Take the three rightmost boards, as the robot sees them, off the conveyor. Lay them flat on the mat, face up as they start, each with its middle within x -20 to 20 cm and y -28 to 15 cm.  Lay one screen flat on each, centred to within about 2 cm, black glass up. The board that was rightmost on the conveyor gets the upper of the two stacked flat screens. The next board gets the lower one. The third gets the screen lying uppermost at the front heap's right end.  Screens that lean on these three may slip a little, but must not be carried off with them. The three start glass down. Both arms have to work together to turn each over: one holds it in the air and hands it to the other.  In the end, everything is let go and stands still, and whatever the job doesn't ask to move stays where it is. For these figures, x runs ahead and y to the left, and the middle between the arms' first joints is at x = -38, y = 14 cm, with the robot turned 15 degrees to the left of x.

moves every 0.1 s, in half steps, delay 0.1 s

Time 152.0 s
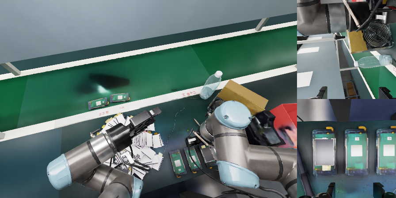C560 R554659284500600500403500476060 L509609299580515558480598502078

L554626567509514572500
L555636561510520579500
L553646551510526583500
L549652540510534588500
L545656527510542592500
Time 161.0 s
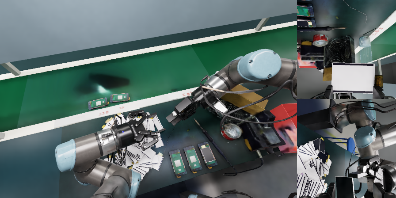C560 R518618294421536451466407486060 L511620296586525544455496589063

R440426521474490556500 L468382502517478462490
R447436521478492549500 L470396501515480465490
R453444517481492542500 L472410502514482467490
R467460513487496530500 L479436501510488476490
R479474510492496521500 L487458500506492483490
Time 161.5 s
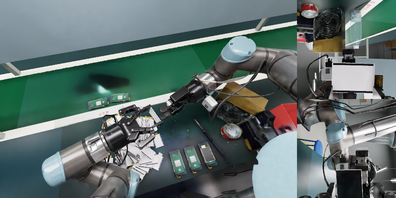C560 R510608297418507444493400497060 L507603297583506555445499584063

R488486505495498511500 L494476499504496491490
R494494504497500505500 L497488501
R497498501 L499492502
L502496501
hold
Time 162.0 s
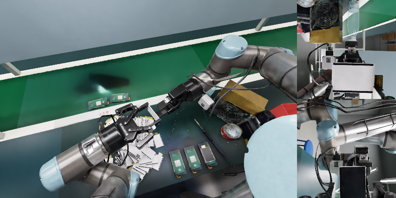C560 R508605298418500443500400500060 L505599296582500557443500582063

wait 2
R498500499 L502500501
R497500496 L504500502
R495500497 L503500504
R496500496 L504502504
R494500495 L504502504
R494498495 L506502505
R494498495 L506502505
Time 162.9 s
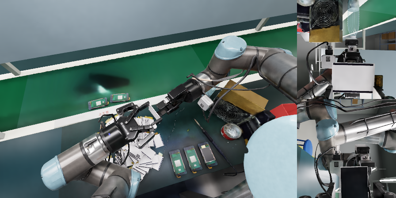C560 R507605298418500443500400500060 L506599297582500557443500582063

R494498495 L506502505
R491498496 L506502505
R491500496 L507502504
R493500496 L505500503
R496500496 L504500502
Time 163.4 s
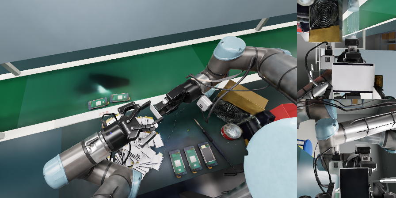C560 R506605297418500443500400500060 L507599298582500557443500582063

R497498496
hold
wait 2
R498498499500500500474
R497500501500500500474
R499500502500500500474
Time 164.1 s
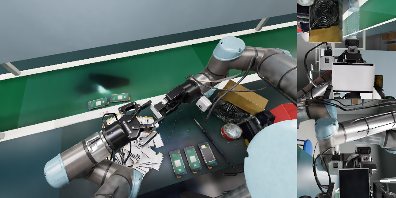C560 R506605296418500443500400500060 L508599298582500557443500582063

hold
R500500500500500500489
R500500500500500500490
R500500500500500500490
R500500500500500500490 L500500500500500500515
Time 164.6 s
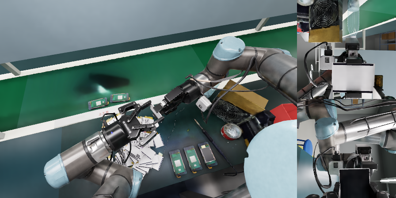C560 R505605296418500443500400500045 L508599298582500557443500582063

L500500500500500500515
L496496498500500500515
L492492494500500500515
L477476484500500500506
L461460471
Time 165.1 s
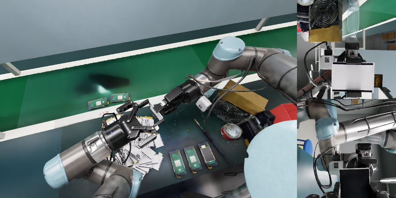C560 R505605296418500443500400500045 L507599298582500557443500582078

L463464475
L472472479
L484484487
L492492494
L496498496
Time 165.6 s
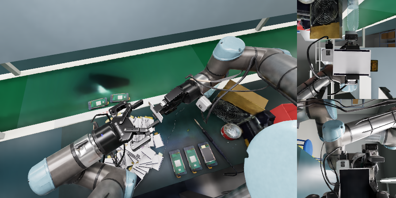C560 R505605296418500443500400500045 L503594295582500557443500582078

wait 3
R501502498500498500490
R501510489502496496490
R500522473502490492490
R501536453504486487490
R504552435506480479490
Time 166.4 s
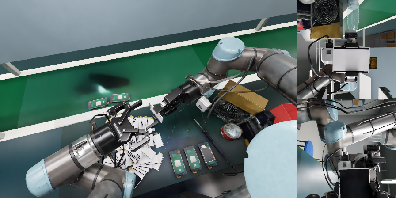C560 R505606296418501442499400500045 L502594294582500557443500582078

R505568418510476471490
R510586404512472463490
R517602394515470456490
R523618391517468448490
R530632390520470443490
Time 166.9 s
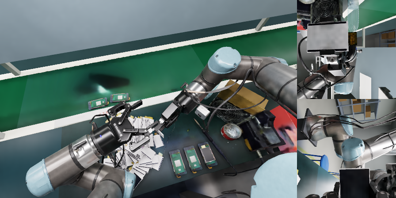C560 R507617283428516432484402494045 L502594294582500557443500582078

R538644394525472437490
R545652402530476430490
R550658413535482426490
R556658428541488422490
R560656443546496422490
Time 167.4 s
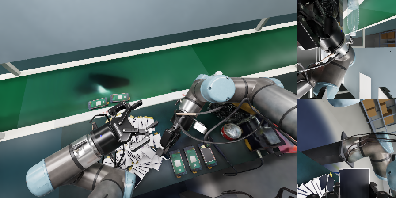C560 R512639267449546427455414477045 L502594294582500557443500582078

R564650458550504422490
R564640474556512425490
R566628488558518428490
R564614501561524432490
R562598511562528439490
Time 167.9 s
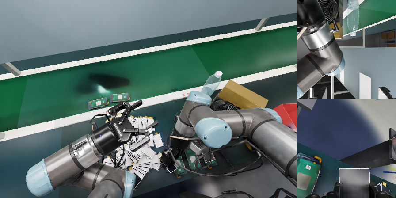C560 R522661261473579444425447460045 L503594294582500557443500582078

R558580518563532446490
R554564522561536454490
R548548524559536462490
R544536524555536470490
R538524521550532476490
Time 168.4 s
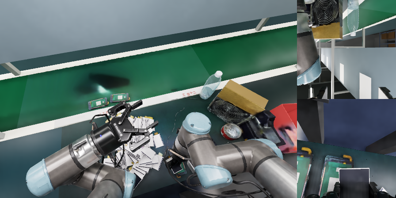C560 R530674263492596475409482463045 L503594294582500557443500582078

R531516518543528481490
R524510514536524487490
R517506511527518491490
R512502508516512495490
R506500505511506496490
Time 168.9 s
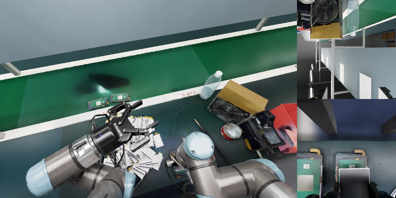C560 R535676266499600497403498474045 L503594294582500557443500582078

R504500502505502498490
hold
hold
hold
hold
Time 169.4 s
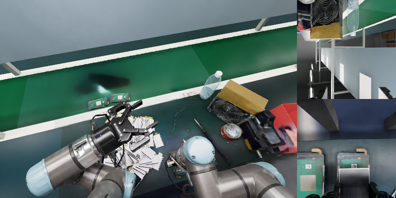C560 R535676266500600500403500476045 L503594294582500557443500582078

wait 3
R500510500
R500520500
R499522502
R500522500
R500516500
R500510500
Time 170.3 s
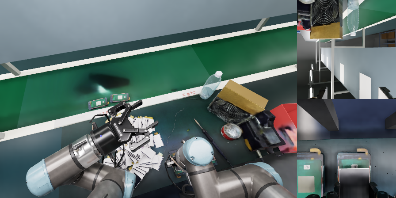C560 R535679266500600500403500476045 L503594294582500557443500582078

R500506500
hold
R500502500500500500516
R500500500500502500516
R500496500500502500516
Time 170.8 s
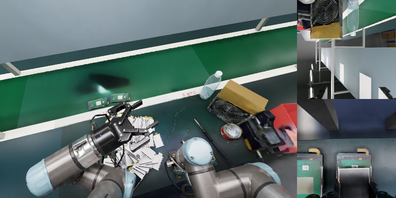C560 R535680266500600500403500476045 L503594294582500557443500582078

R500494500500502500516
R514472516500500500507
R530452533
R551426559
R567408576
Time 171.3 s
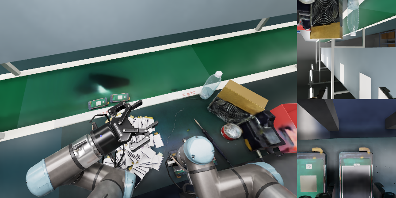C560 R537677268500600500403500476060 L503594294582500557443500582078

R575402582
R577402583
R570414575
R563426565
R546446547
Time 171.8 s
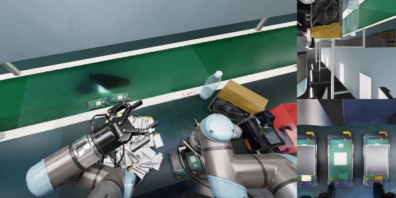C560 R546665278500600500403500476060 L503594294582500557443500582078

R529464530
R516478517
R509488509
R504492504
R503496504
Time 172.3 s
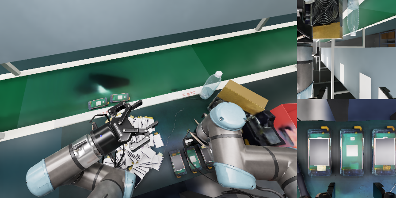C560 R551659284500600500403500476060 L503594294582500557443500582078

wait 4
L503502504
L505510512495498502500
L513520524491498504500
L521538539484496510500
L530556555479496514500
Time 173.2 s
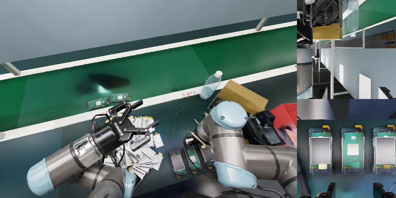C560 R552659284500600500403500476060 L503595295582501557443501582078

L540574567474496521500
L549594576469496527500
L556614580463496533500
L562632578461496538500
L564650572457498546500
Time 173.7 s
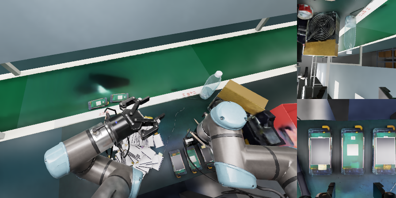C560 R552659284500600500403500476060 L508604304580516558441505580078

L565666562454500551500
L565678548453502557500
L560688532453506562500
L554692513455510567500
L545692496455514572500
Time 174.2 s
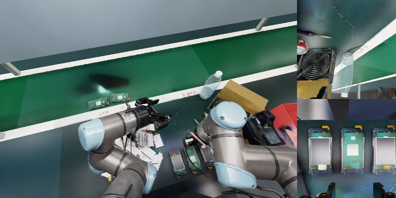C560 R552659284500600500403500476060 L518627314572547551439508578078

L536686478458518575500
L524678461459520578500
L513664448461524577500
L500650437462528575500
L489632432465530574500
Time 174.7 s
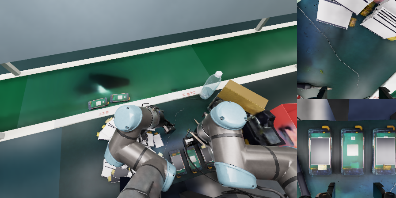C560 R552659284500600500403500476060 L524657311548583530443503582078

L481614430468530569500
L475594429470530565500
L471576434473530558500
L471560438476528553500
L472546448480526544500
